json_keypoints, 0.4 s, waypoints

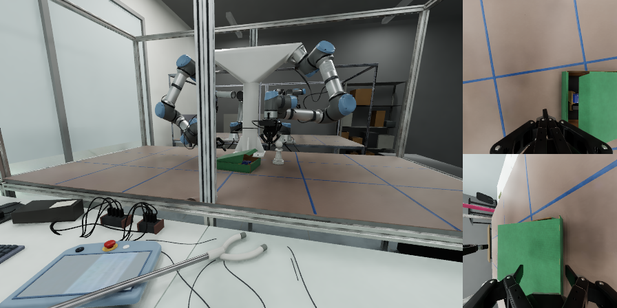R 433 -121 68, 13 70 -71, -12 -70 -71, 88. L 491 200 144, 0 0 -100, -17 -98 0, 0. Camera 1688 256 341, -95 -23 -20, -24 97 0
{"right": {"points": [416.8, -204.8, 153.2, 439.1, -83.8, 106.6, 426.0, -158.7, 30.3]}, "left": {"points": [491.4, 199.4, 263.8, 489.6, 189.8, 143.8, 493.1, 209.5, 143.9]}}

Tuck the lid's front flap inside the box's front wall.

{"right": {"points": [416.8, -204.8, 153.1, 439.1, -83.8, 106.7, 426.0, -158.7, 30.3]}, "left": {"points": [480.5, 156.4, 242.0, 478.7, 146.7, 122.0, 482.2, 166.4, 122.0]}}
